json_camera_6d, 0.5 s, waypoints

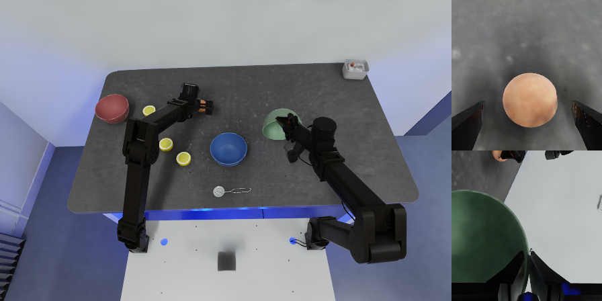R 184 -107 854, -56 -55 62, -37 -50 -78, 4. L -123 -205 1130, 16 -23 96, 98 15 -12, 79. Camera 920, -2 -51 -86
{"right": {"position": [0.184, -0.107, 0.854], "rotation": [-0.739, 0.669, -0.080, -0.369, -0.501, -0.783], "gripper": 0.004}, "left": {"position": [-0.123, -0.205, 1.130], "rotation": [0.118, -0.960, -0.254, 0.981, 0.153, -0.123], "gripper": 0.079}}

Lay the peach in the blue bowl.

{"right": {"position": [0.184, -0.107, 0.854], "rotation": [-0.739, 0.670, -0.079, -0.370, -0.500, -0.783], "gripper": 0.000}, "left": {"position": [-0.118, -0.208, 1.155], "rotation": [0.127, -0.956, -0.263, 0.978, 0.164, -0.125], "gripper": 0.080}}
